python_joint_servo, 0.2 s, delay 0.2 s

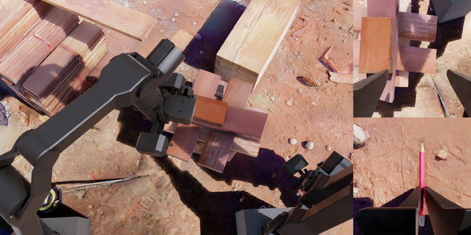R joints -44 109 9 32 6 14, 138 -434 14, 19 -33 -93, -85 -52 1, 5. L joints -43 110 96 -66 21 63, 254 -38 261, -13 -38 -92, -96 30 1, 85. Camera 13 -28 975, 34 -2 -94, -4 -100 1
right.servo_j([-0.761, 1.905, 0.149, 0.560, 0.101, 0.239])
right.gripper.move(0.005)
left.servo_j([-0.744, 1.914, 1.670, -1.149, 0.369, 1.092])
left.gripper.move(0.085)

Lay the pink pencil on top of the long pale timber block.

right.servo_j([-0.667, 1.505, 0.221, 0.078, 0.133, 0.323])
right.gripper.move(0.000)
left.servo_j([-0.744, 1.914, 1.670, -1.149, 0.370, 1.093])
left.gripper.move(0.086)
